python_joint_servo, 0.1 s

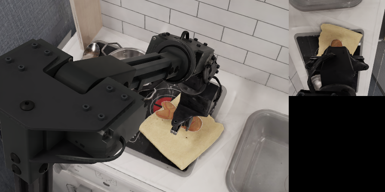R joints -7 17 22 1 50 84, 315 -37 45, 1 0 -100, -100 4 -1, 18. Camera -4 -128 598, 49 26 -83, 46 -89 0
arm.servo_j([-0.123, 0.288, 0.384, 0.025, 0.877, 1.462])
arm.gripper.move(0.018)

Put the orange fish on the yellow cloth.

arm.servo_j([-0.132, 0.345, 0.400, 0.031, 0.817, 1.457])
arm.gripper.move(0.000)
